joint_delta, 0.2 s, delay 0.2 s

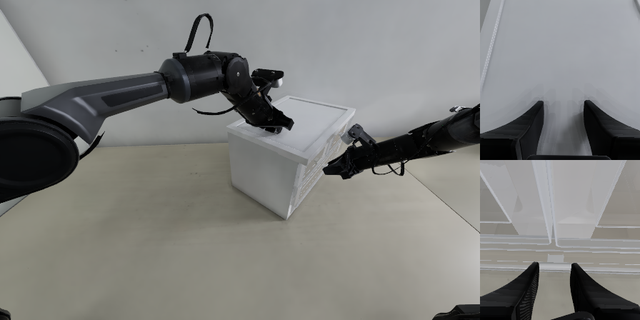R joints -22 108 -59 64 52 -115, 397 -289 108, 45 58 -68, 74 -66 -7, 28. L joints -45 120 -115 1 46 0, 418 -106 244, 51 -47 -72, -68 -73 0, 39. Camera -13 -30 462, 79 3 -61, 0 -100 -4

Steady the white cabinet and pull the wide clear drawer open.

R437466516395522535472 L501506503499511501499
